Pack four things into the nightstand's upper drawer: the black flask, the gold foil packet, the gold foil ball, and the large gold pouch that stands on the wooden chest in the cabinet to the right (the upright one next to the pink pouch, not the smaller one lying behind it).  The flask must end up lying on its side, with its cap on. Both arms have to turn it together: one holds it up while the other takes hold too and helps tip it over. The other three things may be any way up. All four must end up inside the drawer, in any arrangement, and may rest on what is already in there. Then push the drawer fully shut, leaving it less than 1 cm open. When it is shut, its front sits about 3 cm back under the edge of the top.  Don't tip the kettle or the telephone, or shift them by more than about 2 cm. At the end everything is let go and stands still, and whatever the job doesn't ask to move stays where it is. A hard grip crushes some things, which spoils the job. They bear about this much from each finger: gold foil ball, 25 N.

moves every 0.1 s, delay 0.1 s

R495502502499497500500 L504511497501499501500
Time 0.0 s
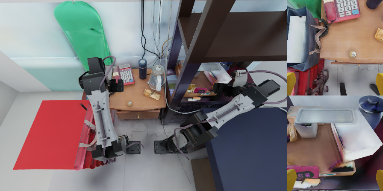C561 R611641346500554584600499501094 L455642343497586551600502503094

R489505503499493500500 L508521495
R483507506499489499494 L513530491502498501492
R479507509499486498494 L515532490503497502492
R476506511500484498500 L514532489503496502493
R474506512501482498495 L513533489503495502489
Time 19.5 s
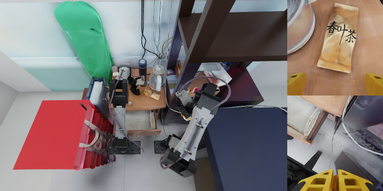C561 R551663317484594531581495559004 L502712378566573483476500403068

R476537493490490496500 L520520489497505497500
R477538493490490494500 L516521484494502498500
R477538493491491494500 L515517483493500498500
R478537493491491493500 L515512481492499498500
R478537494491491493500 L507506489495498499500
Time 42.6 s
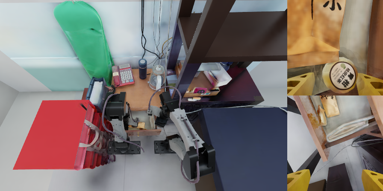C561 R524697315478597507533501594060 L463748318491599487500487401048

L506470520505500499500
L504466513505498498500
L503463511506497496500
L502460511509494494500
L502458511510492492500
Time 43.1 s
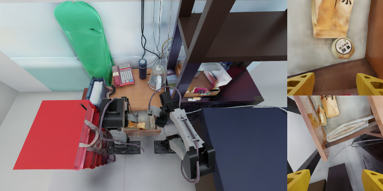C561 R524697315478597507533501594060 L462733322492599492504492400048

L505458512510489489500
L509458514509488486500
L513461516508487483500
L516463517508488482500
L517469523507488481507
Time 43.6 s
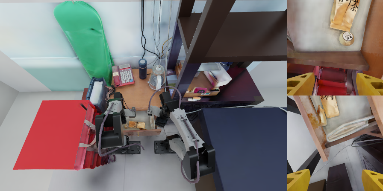C561 R524697315478597507533501594060 L463717324505600501519499402048

L517472529507488480507
L515474535507488479510
L514476537507488478507
L514476538506488478509
L514475539507488478506
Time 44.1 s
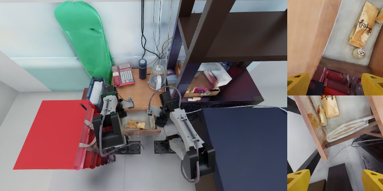C561 R524697315478597507533501594060 L465706339526595514537504407064

L515476541507488477507
L515477541507488477505
L515479542507489477506
L515479544509489478500
L515479546510489478500
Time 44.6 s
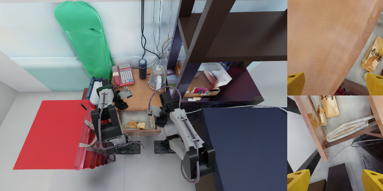C561 R524697315478597507533501594060 L467700353542587527550504413073

L516480544510490478500
L516482544509491478500
L517483543508492478500
L517484542508492478500
L518484541508493478500
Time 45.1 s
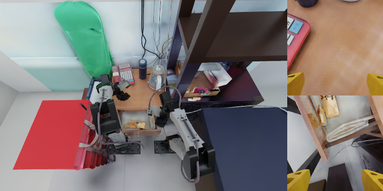C561 R524697315478597507533501594060 L469695371552571548562507422073

L520485540508494477500
L523487539507495477500
L527491536508496476506
L530496532507496475506
L533508522504497473507
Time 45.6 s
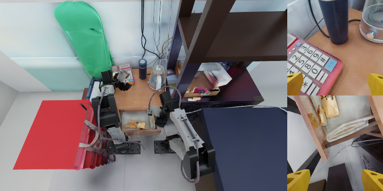C561 R524697315478597507533501594060 L472685393558542570571516432078

L534520512500498474505
L528525503494500478500
L525524501493500482506
L521518503497500485505
L521518503498501487500
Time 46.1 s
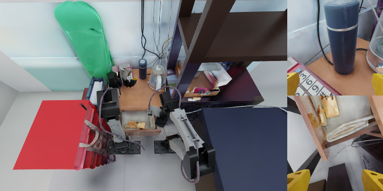C561 R524697315478597507533501594060 L480686400562518576576509436086

L518522502496500489500
L514521501495500491500
L513519501496499492500
L512517502498499493500
L513517502498499494500
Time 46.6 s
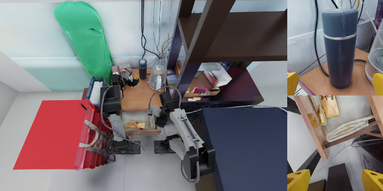C561 R524697315478597507533501594060 L483687403564508577577504436086

L512518503497499494500
L510515501497500496500
L507513500497500497500
L506509500
L506508499
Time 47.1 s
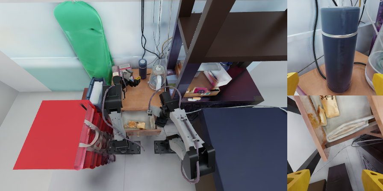C561 R524697315478597507533501594060 L485689404563505577578500437086

L506509499
L507509499
L506508499
L504505499
L501503499
